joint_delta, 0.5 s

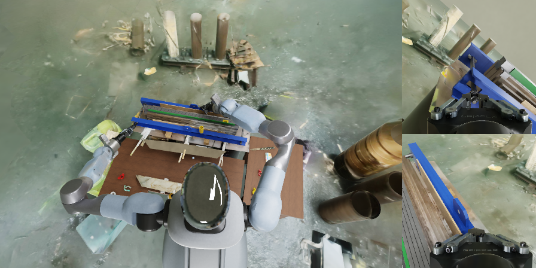R joints 34 70 -87 65 98 -19 -7, 715 51 625, 47 56 -68, 77 -64 0, 0. L joints 23 -13 40 -70 -117 2 36, 589 480 592, 87 -41 -28, -15 -76 63, 14. Camera -101 0 1794, 46 3 -88, 4 -100 -2

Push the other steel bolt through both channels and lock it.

R494503492503498492501500 L490487497512505510494486
